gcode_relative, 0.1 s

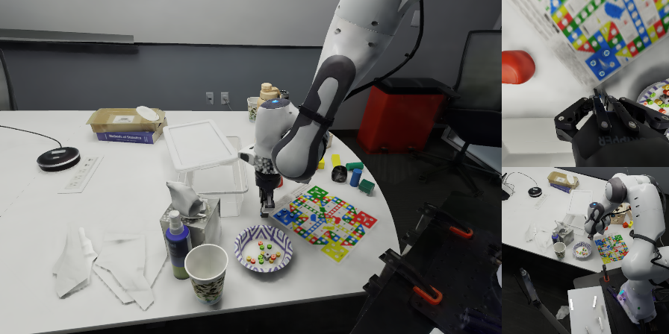R 559 48 18, 0 0 -100, -79 62 0, 12. Camera 167 515 590, 58 -59 -56, -70 -72 4

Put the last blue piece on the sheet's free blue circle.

G91 G1 X0.0 Y0.0 Z0.0 A0.0 B0.0 C0.0 S25.6
